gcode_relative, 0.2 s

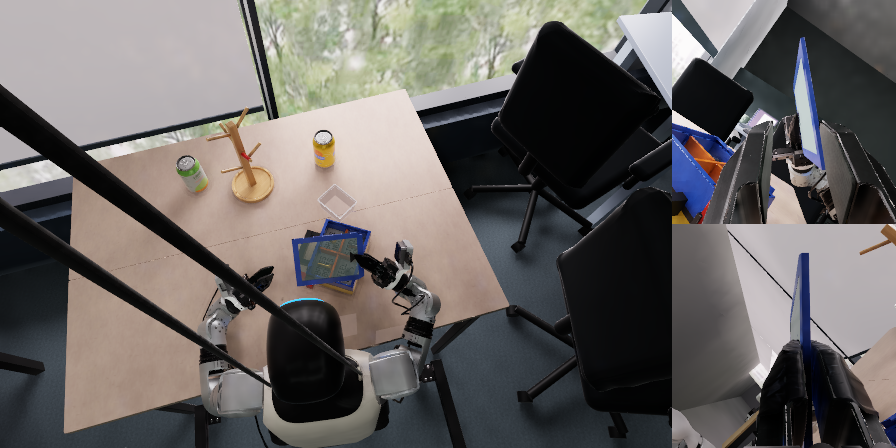R 268 -111 183, 41 76 51, 75 5 -66, 4. L 261 96 156, 36 -80 48, -83 -4 55, 26. Camera -87 -39 1041, 46 -3 -89, -11 -99 -2

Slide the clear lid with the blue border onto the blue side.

T1 G91 G1 X15.5 Y25.7 Z13.0 A-0.4 B-4.3 C-1.4 S0.0
T2 G91 G1 X1.0 Y-1.5 Z0.3 A0.9 B0.2 C0.2 S26.2
